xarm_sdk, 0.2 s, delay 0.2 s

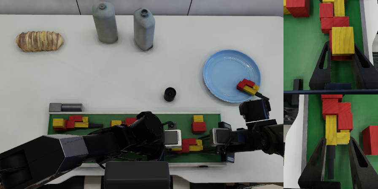R 149 -192 59, 2 74 -67, 100 -1 1, 31. L 141 -106 56, 0 -76 -64, -100 -1 0, 28. Camera 1 2 865, 35 -2 -94, 0 -100 2
right.set_servo_cartesian([148.8, -191.9, 58.6, 179.0, -48.1, 90.0])
right.set_gripper_position(274)
left.set_servo_cartesian([140.8, -105.9, 56.3, 179.8, -49.8, -89.4])
left.set_gripper_position(245)

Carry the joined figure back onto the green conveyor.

right.set_servo_cartesian([149.9, -192.9, 50.9, 179.7, -48.5, 89.0])
right.set_gripper_position(0)
left.set_servo_cartesian([144.2, -106.8, 49.3, 179.9, -50.3, -89.1])
left.set_gripper_position(0)
